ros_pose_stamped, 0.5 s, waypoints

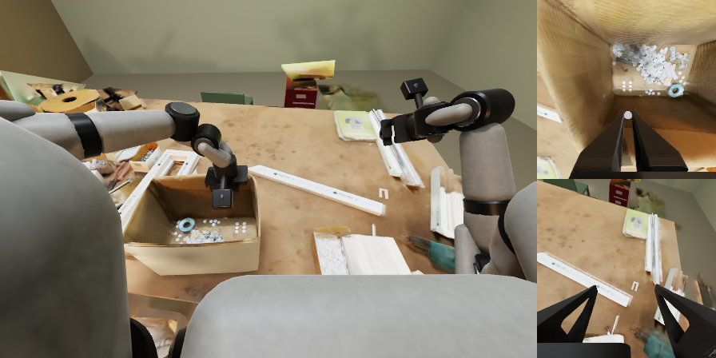R 553 -309 345, 75 -13 -65, 2 -98 21, 89. L 419 160 215, -8 -2 -100, -5 100 -1, 11. Base. Camera 62 58 659, 70 0 -72, 0 -100 0
right_pose: {position: {x: 0.5528, y: -0.3094, z: 0.3447}, orientation: {x: 0.907, y: 0.051, z: 0.409, w: 0.092}}
right_gripper: {position: 0.0891}
left_pose: {position: {x: 0.4186, y: 0.1599, z: 0.2149}, orientation: {x: 0.026, y: -0.999, z: 0.007, w: 0.039}}
left_gripper: {position: 0.0115}
base: {forward: 0.0000, left: 0.0000, turn_left: 0.000}

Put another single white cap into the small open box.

right_pose: {position: {x: 0.5528, y: -0.3094, z: 0.3445}, orientation: {x: 0.906, y: 0.051, z: 0.410, w: 0.091}}
left_pose: {position: {x: 0.3960, y: 0.0966, z: 0.2631}, orientation: {x: 0.029, y: -0.999, z: 0.004, w: 0.036}}
left_gripper: {position: 0.0056}
